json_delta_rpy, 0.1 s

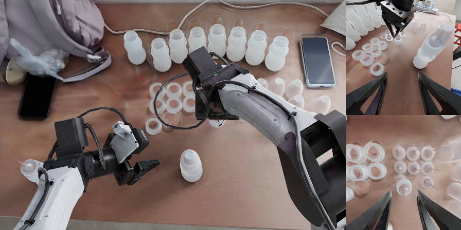R 372 0 57, 27 1 -96, 3 -100 -1, 51. L 246 156 91, 42 -71 -56, -84 -54 5, 63. Camera 3 9 839, 41 12 -91, 7 -99 -10

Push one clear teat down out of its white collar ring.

{"right": {"grip": 0.53}, "left": {"position": {"x": -8.5, "y": -5.1, "z": -1.1}, "rotation": {"roll": -0.1, "pitch": 0.0, "yaw": -1.7}, "grip": 0.65}}
